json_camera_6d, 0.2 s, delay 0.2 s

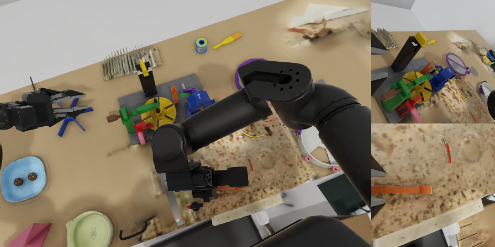R 87 191 760, 38 31 87, 3 94 -35, 30. L -276 -57 657, 73 -22 65, 8 97 25, 25. Camera 822, 0 -36 -93
{"right": {"position": [0.087, 0.191, 0.760], "rotation": [0.923, -0.158, -0.350, 0.029, 0.937, -0.347], "gripper": 0.030}, "left": {"position": [-0.276, -0.057, 0.657], "rotation": [0.680, 0.131, -0.721, 0.076, 0.966, 0.247], "gripper": 0.025}}

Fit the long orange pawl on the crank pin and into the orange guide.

{"right": {"position": [0.095, 0.199, 0.776], "rotation": [0.923, -0.158, -0.351, 0.026, 0.935, -0.354], "gripper": 0.032}, "left": {"position": [-0.276, -0.057, 0.656], "rotation": [0.680, 0.131, -0.721, 0.076, 0.966, 0.247], "gripper": 0.025}}
